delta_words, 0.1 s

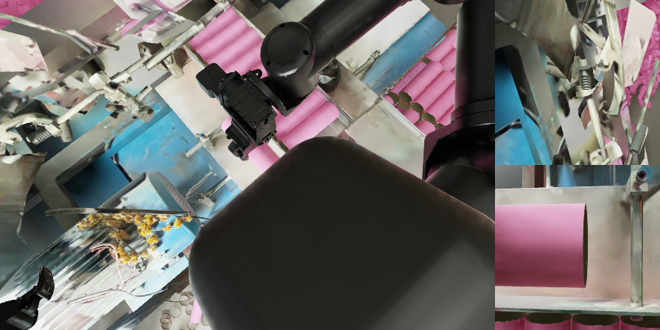R 14 663 164, 8 99 -10, 77 1 64, 49. L -456 641 -99, -23 57 79, 95 -2 30, 107. Camera 1094, 0 98 18, 100 0 0

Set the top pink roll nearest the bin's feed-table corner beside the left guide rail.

R right 1 down 21 tipaway 0 close 11
